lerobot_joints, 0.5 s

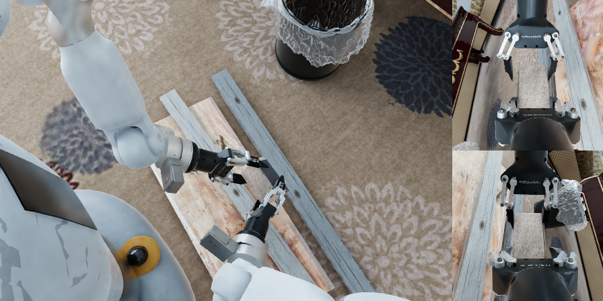R joints 5 69 -114 87 37 -16 58, 429 -39 144, 76 42 -49, 56 -6 82, 81. L joints -1 -56 105 -88 -16 16 -43, 426 7 142, 65 -57 -51, -58 6 -81, 59. Camera 156 -204 1128, 23 29 -93, 78 -63 0
{"right_j1.pos": 4.7, "right_j2.pos": 69.1, "right_j3.pos": -114.3, "right_j4.pos": 86.8, "right_j5.pos": 37.0, "right_j6.pos": -15.8, "right_j7.pos": 58.3, "right_grip.pos": 80, "left_j1.pos": -1.3, "left_j2.pos": -56.5, "left_j3.pos": 104.9, "left_j4.pos": -88.0, "left_j5.pos": -16.4, "left_j6.pos": 16.2, "left_j7.pos": -43.0, "left_grip.pos": 58}

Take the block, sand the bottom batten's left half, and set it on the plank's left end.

{"right_j1.pos": 5.8, "right_j2.pos": 65.2, "right_j3.pos": -116.7, "right_j4.pos": 88.7, "right_j5.pos": 34.7, "right_j6.pos": -13.0, "right_j7.pos": 58.6, "right_grip.pos": 81, "left_j1.pos": -1.3, "left_j2.pos": -56.5, "left_j3.pos": 104.8, "left_j4.pos": -88.0, "left_j5.pos": -16.3, "left_j6.pos": 16.2, "left_j7.pos": -43.2, "left_grip.pos": 18}
